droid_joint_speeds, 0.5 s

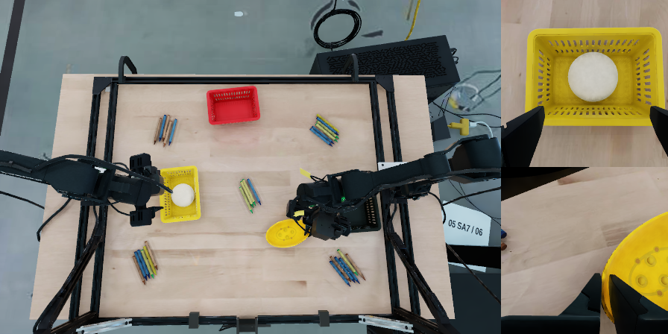R joints 9 88 36 -11 -32 -59, -134 -178 53, -58 29 -76, 30 94 13, 6. L joints -12 59 41 -49 -8 -17, -25 238 127, 5 -40 -91, -99 -11 0, 80. Camera -141 -6 983, 21 -1 -98, -1 -100 1

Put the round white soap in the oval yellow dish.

[-0.03, -0.01, 0.24, -0.20, 0.04, 0.09, 1.00, 0.00, 0.03, -0.03, 0.06, -0.01, -0.01, 0.00]
